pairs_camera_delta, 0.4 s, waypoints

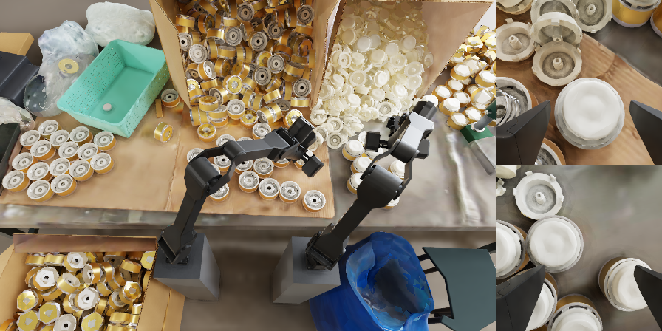R 479 -50 1010, 16 21 96, 97 17 -20, 78. L 196 -39 1031, 51 7 86, 61 68 -42, 68. Camera 940, 1 -48 -88

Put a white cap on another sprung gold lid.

R: position x=-70 y=-32 z=+5 rotation rx=+3.0 ry=-5.8 rz=-37.7 grip=-45 | L: position x=-19 y=-9 z=-47 rotation rx=+0.2 ry=+0.3 rz=-0.2 grip=+1
